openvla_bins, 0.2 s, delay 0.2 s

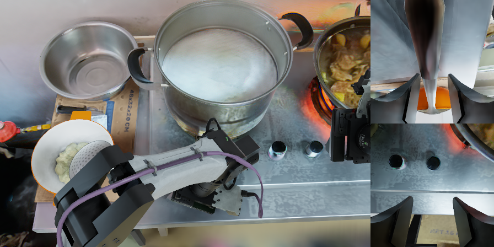R 331 43 687, -3 -18 98, 100 -5 2, 59. L -23 158 789, -26 44 86, -26 83 -50, 41. Camera 803, -1 -49 -87

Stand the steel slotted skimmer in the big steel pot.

128 128 128 128 128 128 175 129 128 128 128 128 128 97
